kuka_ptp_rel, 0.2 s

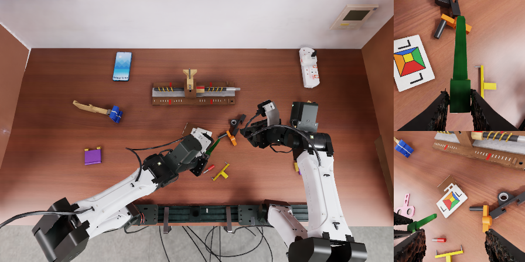R joints -6 69 55 -50 -41 -20, 276 -167 210, 40 62 -68, 49 -76 -41, 50. L joints -51 74 40 -16 7 -15, 203 -23 126, 32 -56 -76, -65 -72 25, 19. Camera 38 5 903, 31 0 -95, 0 -100 0

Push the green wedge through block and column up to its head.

R: PTP_REL {A1 4.66, A2 1.18, A3 2.21, A4 -3.73, A5 -1.57, A6 5.79}
R: GRIP(49.5)
L: PTP_REL {A1 5.73, A2 -5.95, A3 -3.05, A4 2.48, A5 6.15, A6 6.08}
L: GRIP(0.0)
